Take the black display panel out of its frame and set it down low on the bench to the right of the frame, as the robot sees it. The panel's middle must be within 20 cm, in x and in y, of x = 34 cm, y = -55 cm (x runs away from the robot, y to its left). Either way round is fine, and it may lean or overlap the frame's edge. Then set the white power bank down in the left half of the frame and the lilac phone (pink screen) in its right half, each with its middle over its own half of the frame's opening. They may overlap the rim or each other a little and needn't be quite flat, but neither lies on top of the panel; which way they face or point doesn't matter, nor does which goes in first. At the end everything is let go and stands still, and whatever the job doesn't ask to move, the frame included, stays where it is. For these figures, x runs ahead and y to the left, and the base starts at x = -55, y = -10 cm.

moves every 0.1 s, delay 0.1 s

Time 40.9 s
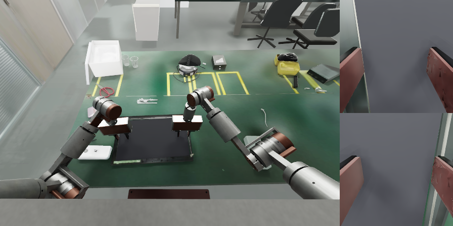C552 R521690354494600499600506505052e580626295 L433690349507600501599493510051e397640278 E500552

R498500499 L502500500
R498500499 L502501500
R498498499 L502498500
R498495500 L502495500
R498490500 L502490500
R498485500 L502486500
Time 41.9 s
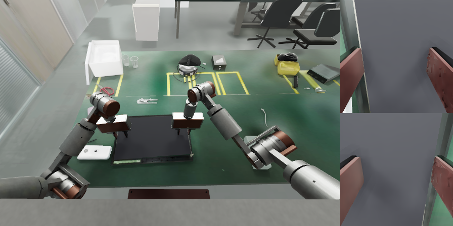C552 R521683354493600499600507506052e580625296 L433683348506600500599494510051e397639280 E500552

L502500500
R498500500 L503500500
R498500500 L503500500
R498500500 L502500501
R498499500 L502500500
R498499500 L502499500
R498500500 L502500500
R498500500 L502500500 B503494499
R498500500 L502500501 B505489498
R498500500 L502500501 B507485497
R498500499 L502500500 B508482497
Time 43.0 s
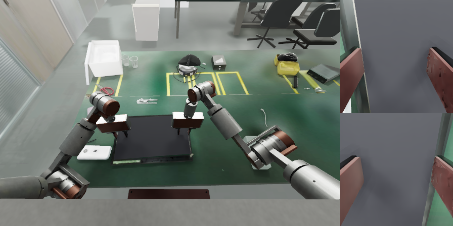C552 R521683354493600499600507506052e580625296 L433683348507600500599493510051e397639280 E500552

R498499500 L503500500 B508481496
R498499500 L502500500 B508481496
L502499500 B508481496
R498500500 L502499500 B508481496
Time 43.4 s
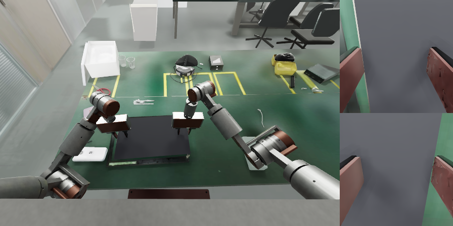C552 R521683354493600499600507506052e580625296 L433683348507600500599493510051e397639280 E500552

R498500500 L502500500 B508481496
R498500500 L502500500 B508481497
R498500500 L502500500 B508481496
R498500500 L502500501 B509481496
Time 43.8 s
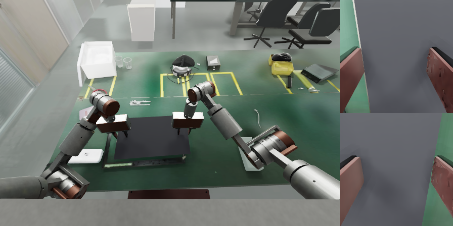C552 R521683354493600498600507506052e580625296 L433683348507600500599493510051e397639280 E500552

R498500500 L502500501 B509481496
R498500499 L502500500 B509481496
L502500500 B508481496
R498499500 L502500500 B508482496
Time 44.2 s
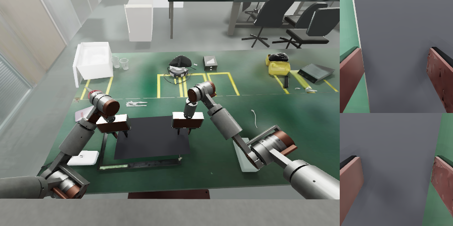C552 R521683354493600499600507506052e580625296 L433683348507600500599494510051e397639280 E500552

R498499500 L503500500 B508482496
L503500500 B508482496
R498500500 L502499501 B508481497
L502499501 B508481497
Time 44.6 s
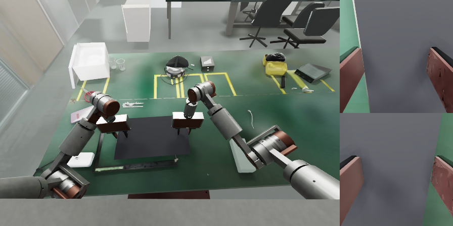C552 R521683354493600499600507506052e580625296 L433683348506600500599494510051e397639280 E500552

L502500500 B508481496
R498500500 L502500500 B508481496
L502500500 B508481496
R498500500 L502500500 B508481496
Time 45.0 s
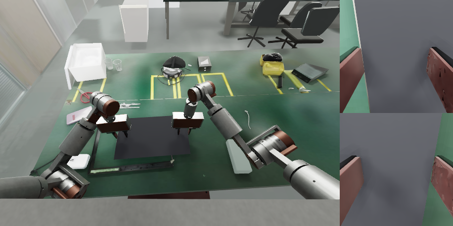C552 R521683354493600499600507506052e580625296 L433683348507600500599494510051e397639280 E500552

R498500500 L502500500 B508481496
R498499500 L502500500 B509481496
R498499499 L502500500 B509481496
R498500499 L502500500 B509481496
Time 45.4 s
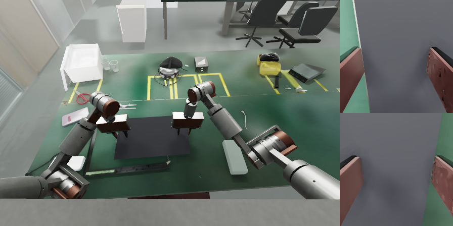C552 R521683354493600499600507506052e580625296 L433683348507600500599493510051e397639280 E500552

R498500500 L502500501 B508481496
L502500500 B508482496
R498500500 L503499500 B508482496
R498500500 L502499501 B508482496
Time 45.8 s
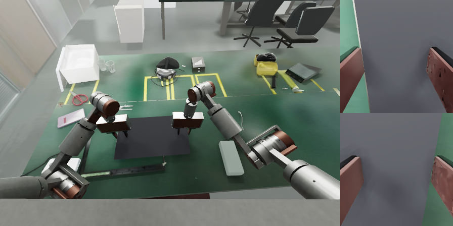C552 R521683354493600499600507506052e580625296 L433683348507600500599493510051e397639280 E500552

R498500500 L502500501 B508481496
R498500500 L502500500 B508481496
R498499500 L502500500 B508481496
R498499499 L502500500 B509481496
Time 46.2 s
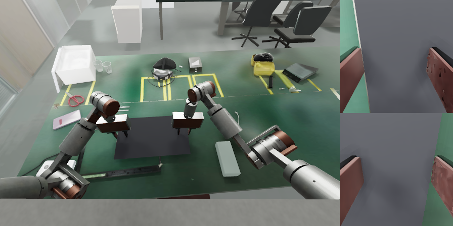C552 R521683354493600498600507506052e580625296 L433683348507600500599493510051e397639280 E500552

R498500499 L502500500 B509481496
R498500500 L502500500 B509481497
R498500500 L502500500 B508481497
L502500500 B508481496
